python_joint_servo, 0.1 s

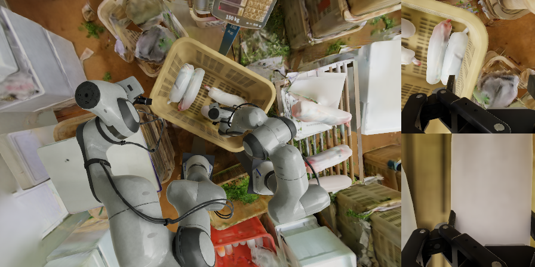R joints 29 77 10 -103 -52 158 16, 292 79 -264, -12 -22 -97, -93 35 4, 82. L joints -4 -10 42 -134 8 126 40, 382 519 287, 0 -1 -100, 11 99 -1, 87. Camera 391 242 1051, -18 -2 -98, 9 -100 0
right.servo_j([0.507, 1.342, 0.180, -1.793, -0.912, 2.751, 0.279])
right.gripper.move(0.082)
left.servo_j([-0.065, -0.168, 0.726, -2.346, 0.140, 2.206, 0.690])
left.gripper.move(0.087)

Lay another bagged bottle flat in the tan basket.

right.servo_j([0.322, 1.401, 0.313, -1.764, -0.819, 2.664, 0.034])
right.gripper.move(0.043)
left.gripper.move(0.088)
